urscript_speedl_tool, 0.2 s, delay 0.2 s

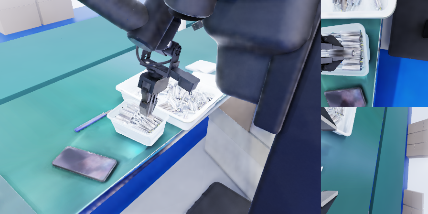R 146 352 1085, -74 57 35, 43 1 90, 107. L -42 471 645, -23 97 -9, -54 -21 -81, 14. Camera 571, 0 58 81, 100 0 0

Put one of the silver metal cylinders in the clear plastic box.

speedl(in_tool([0.000, 0.000, 0.000, 0.00, 0.00, 0.00]), a=5) # right
rq_move(0) # right
speedl(in_tool([0.005, -0.006, 0.032, 0.00, 0.00, 0.00]), a=5) # left
rq_move(255) # left
